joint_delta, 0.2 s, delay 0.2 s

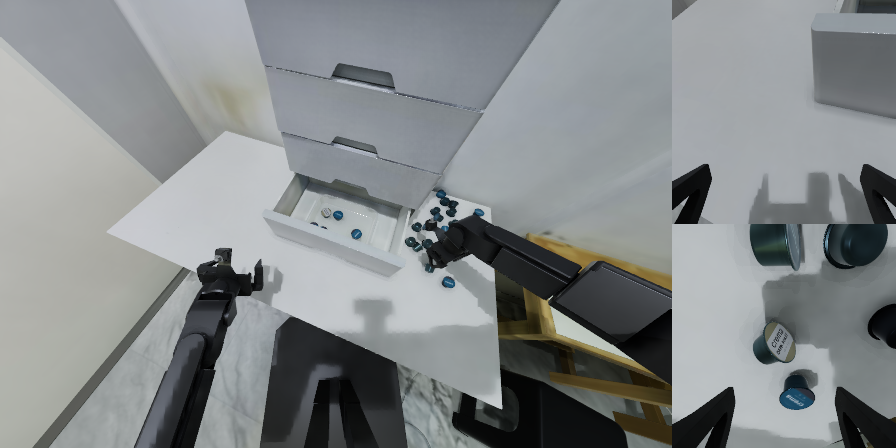R joints -19 48 49 -89 -50 -8 79, 424 -334 79, -13 -8 -99, 40 -92 2, 66. L joints -30 -8 5 112 1 0 -26, 393 275 141, 84 9 -54, 1 -99 -15, 99. Torso joints 20. Base. Camera 214 24 655, 51 -3 -86, 0 -100 3

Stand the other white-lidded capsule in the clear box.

R491475500527427302537501 B500500500
